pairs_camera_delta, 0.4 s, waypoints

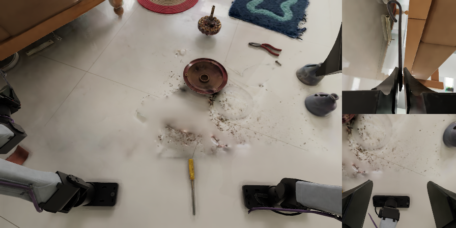R 384 -99 339, 1 -7 100, 100 1 -1, 87. L -618 -92 572, -58 -67 47, -13 -50 -86, 8. Camera 580, -1 -41 -91

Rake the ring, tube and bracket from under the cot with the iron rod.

R: position x=+0 y=+0 z=+0 | L: position x=-79 y=-74 z=+49 rotation rx=-0.6 ry=+1.1 rz=+0.0 grip=-8
